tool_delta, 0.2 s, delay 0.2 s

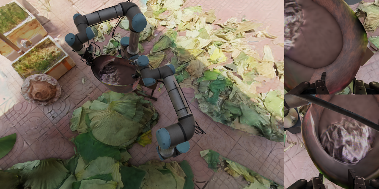R -415 1172 682, 23 97 -4, 14 -8 -99, 48. L -24 1174 543, -9 99 7, 93 6 37, 47. Camera 1712, 0 95 32, 100 0 0

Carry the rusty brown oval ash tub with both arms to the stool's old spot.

R534515503499499501459 L478526489501502501459
